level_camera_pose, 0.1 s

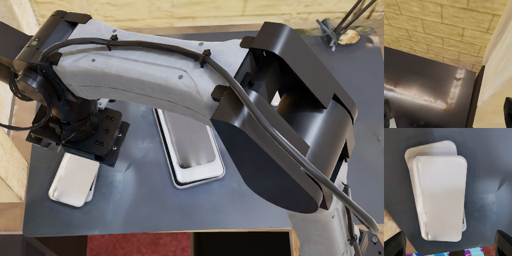R -133 648 254, -7 100 -5, 96 6 -27, 74. L -350 408 161, -29 56 78, 93 -2 36, 98. Camera 721, 4 91 41, 100 -4 0
R467662313493600495596506473074 L412602290471556578593498536098

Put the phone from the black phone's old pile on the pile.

R465666313495600495596503473074 L412602290471555578593498536098
